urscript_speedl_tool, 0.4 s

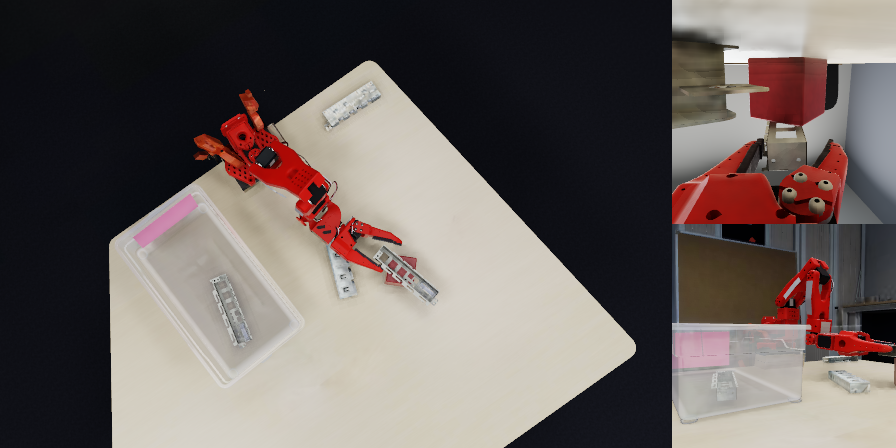R 88 1369 189, 77 8 -63, 63 0 77, 45. Camera 1436, 0 98 18, 100 0 0

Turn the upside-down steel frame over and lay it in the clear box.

speedl(in_tool([-0.001, 0.004, -0.001, 0.02, 0.53, -0.01]), a=5)
rq_move(150)
